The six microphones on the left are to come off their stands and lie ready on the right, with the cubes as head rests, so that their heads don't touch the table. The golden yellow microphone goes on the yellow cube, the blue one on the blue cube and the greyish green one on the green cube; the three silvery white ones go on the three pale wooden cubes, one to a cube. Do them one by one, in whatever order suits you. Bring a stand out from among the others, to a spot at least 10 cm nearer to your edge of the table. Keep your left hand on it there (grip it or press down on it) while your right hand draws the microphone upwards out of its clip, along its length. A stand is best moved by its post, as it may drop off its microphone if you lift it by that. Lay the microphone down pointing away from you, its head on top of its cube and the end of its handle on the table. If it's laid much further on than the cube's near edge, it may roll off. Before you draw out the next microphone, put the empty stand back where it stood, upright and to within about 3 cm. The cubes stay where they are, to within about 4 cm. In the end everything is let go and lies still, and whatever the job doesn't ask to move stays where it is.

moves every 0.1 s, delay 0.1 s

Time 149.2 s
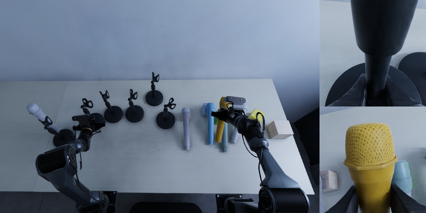C560 R575694350492576565598517492036 L400721358487551585599501514016

R539510505493508500490 L466481525509496502490
R529506504495506500490 L473479521509496502490
R529506503495506500490 L477482519509497502490
R533507503495506499490 L479487518509498503490
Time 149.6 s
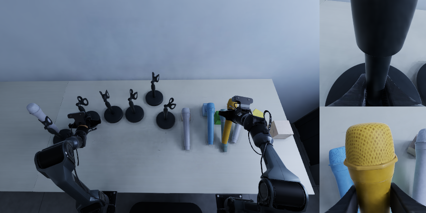C560 R585699350497581559598515484036 L392723362484551584598501518016

R540510504494507499490 L476490520510498503490
R531506503496505499490 L481486518510498503490
R531507502495505499490 L487484515510499503490
R534508502494505499490 L493484512509499503490
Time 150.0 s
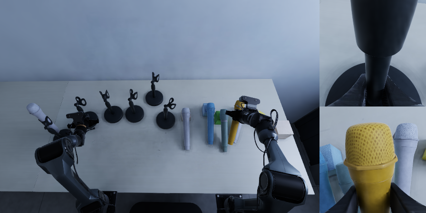C560 R596704350501584553596513477036 L388728363483553583598501519016

R540510502493506499490 L494487511509500502490
R531507501495505499490 L494485511509500503490
R531507501495505499490 L494485510509499503490
R535508502495505499490 L495486509508499503490
